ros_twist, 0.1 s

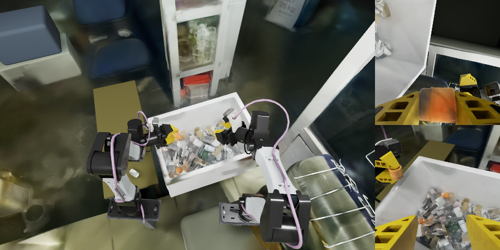R 298 -116 500, 53 68 -51, 74 -66 -10, 50. L 308 80 429, 42 -88 -20, 24 -10 97, 31. Camera -157 3 1281, 51 2 -86, 4 -100 0

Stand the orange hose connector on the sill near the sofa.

right_twist: {linear: {x: 0.008, y: 0.062, z: -0.047}, angular: {x: 0.11, y: -0.20, z: 0.31}}
right_gripper: {position: 0.049}
left_twist: {linear: {x: 0.032, y: -0.172, z: 0.072}, angular: {x: -0.21, y: -0.22, z: -0.66}}
left_gripper: {position: 0.025}
